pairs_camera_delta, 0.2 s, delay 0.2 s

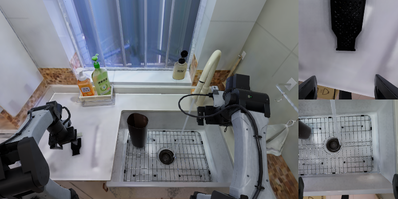R 245 81 606, -3 30 95, 100 5 2, 98. L -391 220 738, 0 70 72, 94 -25 25, 65. Camera 801, 1 -67 -74

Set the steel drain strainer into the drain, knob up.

R: position x=+0 y=+0 z=+0 | L: position x=-1 y=-7 z=-2 rotation rx=+1.2 ry=-0.2 rz=+0.2 grip=+1
